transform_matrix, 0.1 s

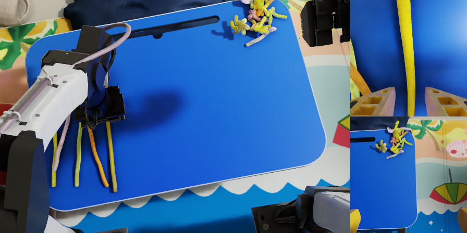R 269 -271 303, 47 -1 -88, 0 -100 1, 94. L 270 139 16, -1 0 -100, 3 -100 0, 28. Camera 5 2 847, 28 -1 -96, -15 -99 -4
right matrix: 0.885 0.005 0.466 0.269 0.008 -1.000 -0.005 -0.271 0.466 0.008 -0.885 0.303; gripper: 0.094
left matrix: 0.999 0.030 -0.015 0.270 0.030 -1.000 0.000 0.139 -0.015 0.000 -1.000 0.016; gripper: 0.028

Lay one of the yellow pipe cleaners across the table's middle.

left matrix: 0.999 0.030 -0.019 0.270 0.030 -1.000 0.001 0.140 -0.019 -0.002 -1.000 0.006; gripper: 0.027
